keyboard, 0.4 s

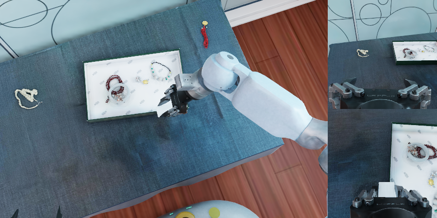R -9 1122 318, -53 84 -12, -21 1 98, 35. L -316 948 14, -8 59 81, 100 2 8, 104. Camera 1187, 0 96 28, 100 0 0

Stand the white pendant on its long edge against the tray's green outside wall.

R> d32 f37 s39 i1 e2 l2 x7
